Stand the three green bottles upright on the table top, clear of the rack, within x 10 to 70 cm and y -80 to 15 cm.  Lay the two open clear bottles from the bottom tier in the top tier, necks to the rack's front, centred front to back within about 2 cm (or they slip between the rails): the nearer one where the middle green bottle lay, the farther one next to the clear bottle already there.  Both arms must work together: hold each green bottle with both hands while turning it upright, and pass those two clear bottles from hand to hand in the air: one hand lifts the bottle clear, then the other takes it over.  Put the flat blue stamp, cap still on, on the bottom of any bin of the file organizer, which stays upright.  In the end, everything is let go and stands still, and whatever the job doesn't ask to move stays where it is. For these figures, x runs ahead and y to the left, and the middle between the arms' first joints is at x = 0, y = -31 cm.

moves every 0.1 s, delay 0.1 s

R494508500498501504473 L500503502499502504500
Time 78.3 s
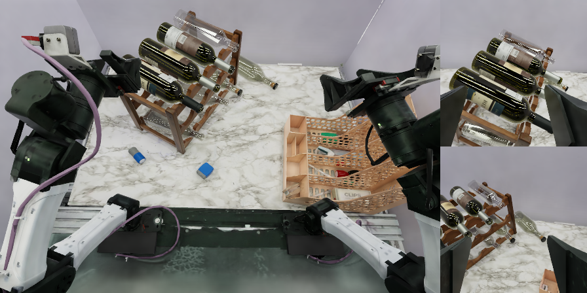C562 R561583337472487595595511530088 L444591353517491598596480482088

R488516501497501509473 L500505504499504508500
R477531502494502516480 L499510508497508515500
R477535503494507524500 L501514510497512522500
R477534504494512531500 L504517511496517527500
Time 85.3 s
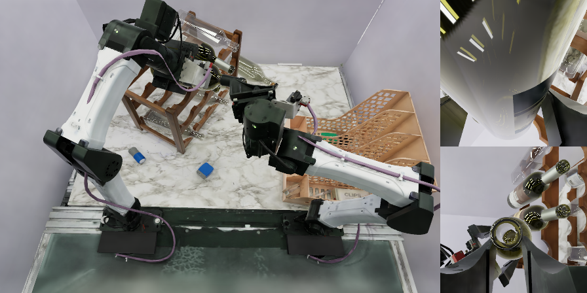C562 R514612355498507600525597494030 L473628379536581545473556422075

R550453485500484485490 L561470461504488473490
R544456488500483483490 L558475465505487471490
R535462492501484482490 L553480471506488470490
R528465494502484482490 L550480477508488469490
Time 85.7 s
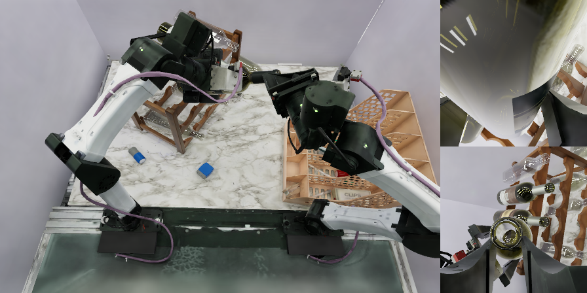C562 R532601351486514598547588494030 L492628368546574549497556417075

R522467496503484482490 L546480483510488469490
R518467498504485483490 L544478487512488469490
R513468501504485483490 L540477493513488470490
R510469503505486483490 L538477496514487470490
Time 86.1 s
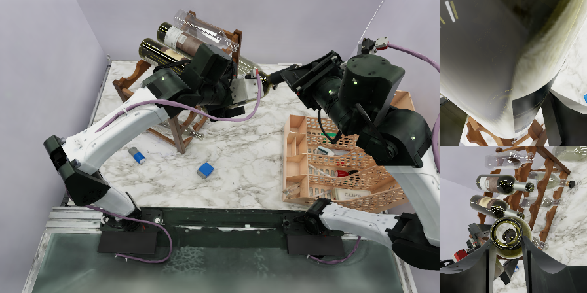C562 R541597349476525594568573498030 L508634360556563553523550417075

R507471506507486482490 L536477499514486470490
R504473507508486482490 L536478500514485469490
R502474509509487482490 L535478502513485469490
R500474511510487482490 L534477503513484469490
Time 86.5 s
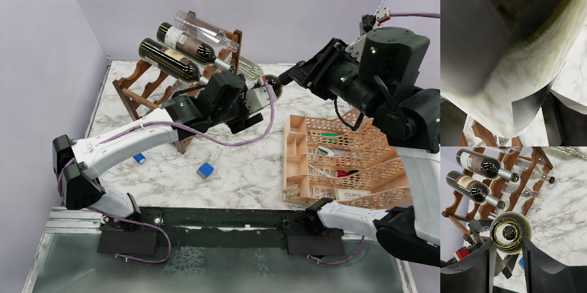C562 R544596349469536588584554507030 L520640357562548562545543422075

R498476512510487481490 L534477505512484468490
R499479513510488481490 L537480506511484468490
R498483513509489480490 L538482507510483467490
R498486513509488480490 L538483507510483467490
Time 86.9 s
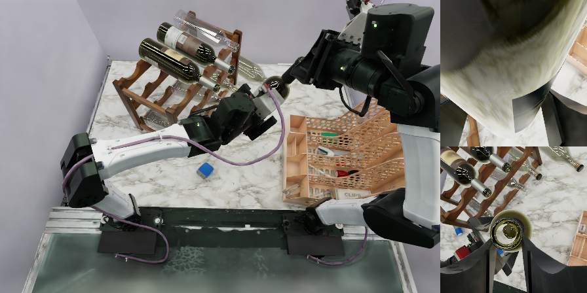C562 R545595351465545582592533521029 L530643356562531572565531431075

R496487513509488480490 L537482506509483468490
R495489512509488481490 L534481506508483468490
R494488511510490485490 L527478505508485472490
R493486511510492489490 L521475505507487475490
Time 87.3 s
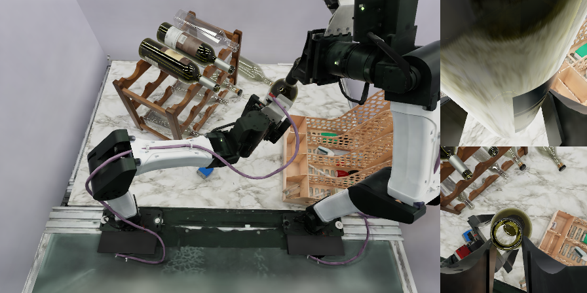C562 R546597352467556576594510533029 L543648357557514581580514441075

R494482510511495495490 L512470504507490482514
R494478510512498500490 L505466503506493486514
R494477510512500504490 L501466503505495490513
R495475508512500505490 L498467505504495491500
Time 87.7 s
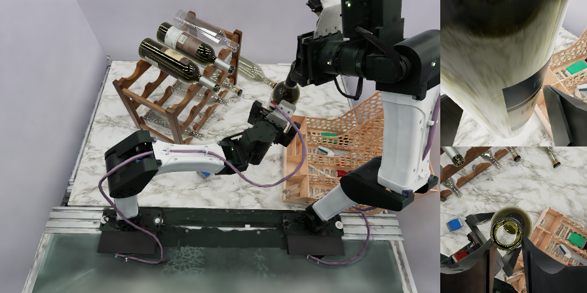C562 R545599353468561573592501540029 L548649357554506584584506446086

R495475508512501505490 L496470507504495492500
R495475508512501505490 L495471507504495493500
R495476508512501506490 L495475506503495494500
R496478508511501506490 L490483494502497496500
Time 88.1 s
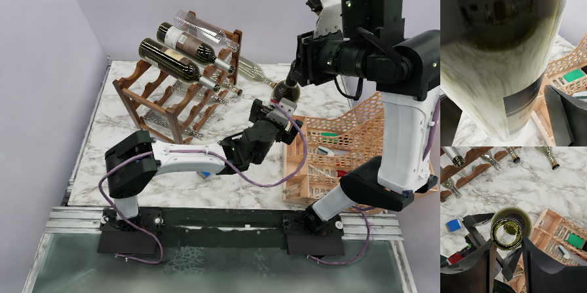C562 R545598353468560573592500540029 L548645357553502585585503447087

R496480509510501505490 L485490482501498498500
R495481519512501507490 L472495463501500500500
R493484530514500507490 L461497448501502502500
R497497545514503507490 L444490462503505508500
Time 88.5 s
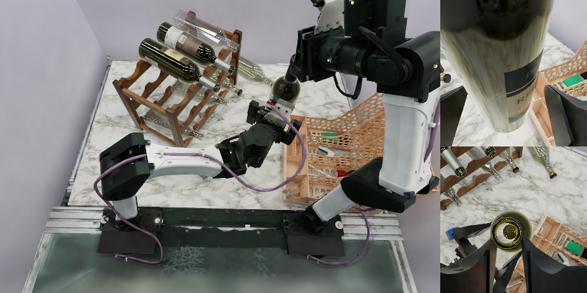C562 R544596355467555577592499540029 L544642352551499586586502449087

R500506557513505506490 L432482484505506514500
R505516570513508506490 L425478510506508520500
R506520576513509505490 L424484523507510526500
R507523579513509506490 L430496526506513531500
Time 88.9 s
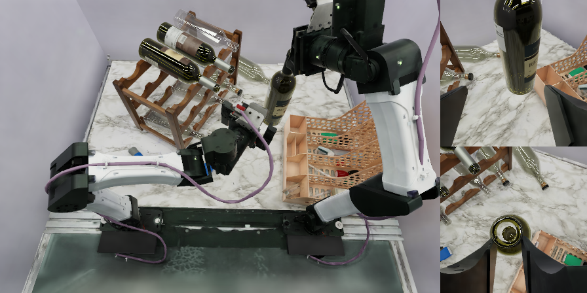C562 R546605370473551582595498532029 L524628347553495584584508447087

R507522578513508506490 L437510522504517536500
R516519578512508505490 L443519519502520540500
R524519578510507504490 L445521518501521541500
R543509562507508503490 L448517518500522541500
